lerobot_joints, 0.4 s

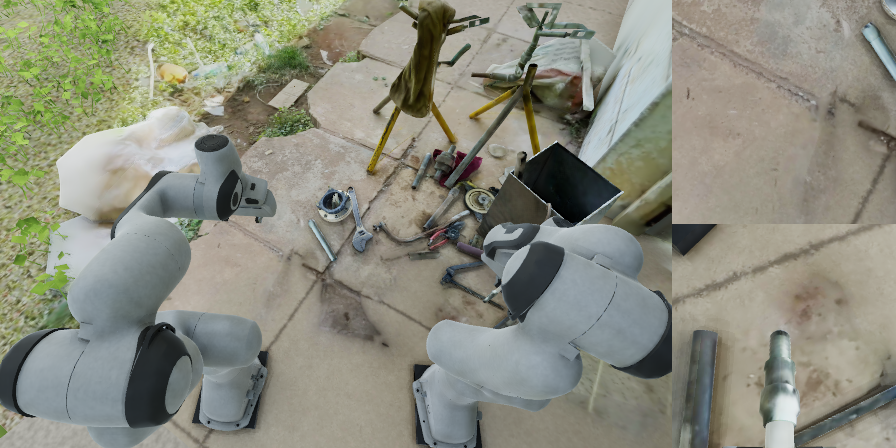R joints -23 -12 -9 -164 4 139 -119, 270 -456 155, -15 18 -97, 78 63 0, 12. L joints -1 -38 0 -158 -1 120 44, 333 299 324, 1 -1 -100, 2 -100 1, 78. Camera -196 8 1134, 55 3 -83, 8 -100 1
{"right_j1.pos": -23.1, "right_j2.pos": -12.4, "right_j3.pos": -8.8, "right_j4.pos": -163.8, "right_j5.pos": 3.8, "right_j6.pos": 138.7, "right_j7.pos": -118.5, "right_grip.pos": 16, "left_j1.pos": -0.5, "left_j2.pos": -38.2, "left_j3.pos": 0.0, "left_j4.pos": -157.7, "left_j5.pos": -0.9, "left_j6.pos": 119.9, "left_j7.pos": 44.0, "left_grip.pos": 100}

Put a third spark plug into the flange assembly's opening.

{"right_j1.pos": -16.9, "right_j2.pos": -12.3, "right_j3.pos": -2.8, "right_j4.pos": -163.4, "right_j5.pos": 6.1, "right_j6.pos": 141.1, "right_j7.pos": -116.3, "right_grip.pos": 7, "left_j1.pos": -0.5, "left_j2.pos": -38.2, "left_j3.pos": 0.0, "left_j4.pos": -157.7, "left_j5.pos": -0.9, "left_j6.pos": 119.9, "left_j7.pos": 44.0, "left_grip.pos": 100}
